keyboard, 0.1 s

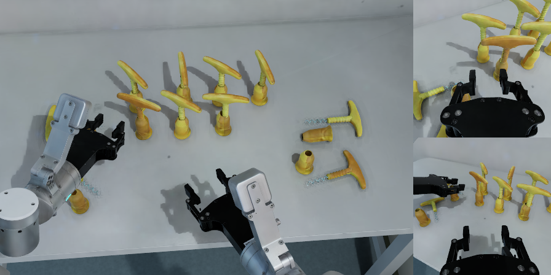R 10 743 366, -49 27 83, 86 0 51, 47. L -162 783 501, 35 37 86, 93 0 -38, 33. Camera 870, 1 85 52, 100 -1 0

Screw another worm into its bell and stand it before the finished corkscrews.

R> a27 f7 s3 q2 L> a24 f1 s13 k1 e2 j1 x1
